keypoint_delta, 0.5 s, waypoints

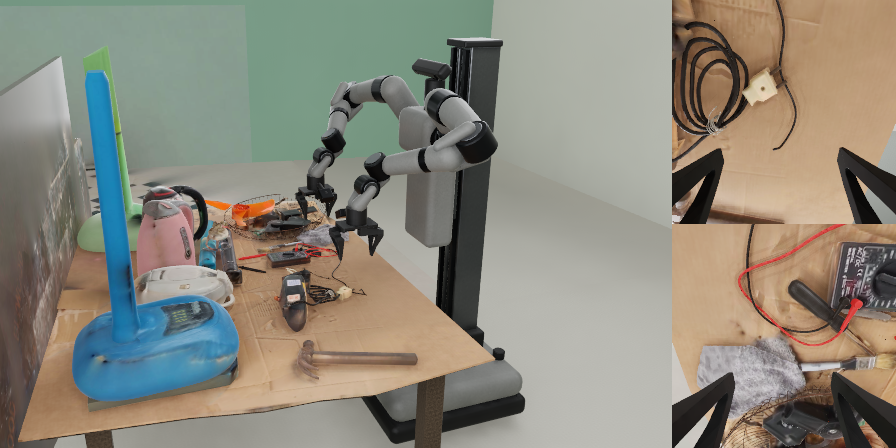R -62 687 1972, 2 100 0, -93 2 -37, 75. L 55 681 1628, -1 100 -1, 93 1 36, 89. Camera 813, 0 34 94, 100 0 0

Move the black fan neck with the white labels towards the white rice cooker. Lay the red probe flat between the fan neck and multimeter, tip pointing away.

R440521477435500518541498502 L422520482507498494500502513
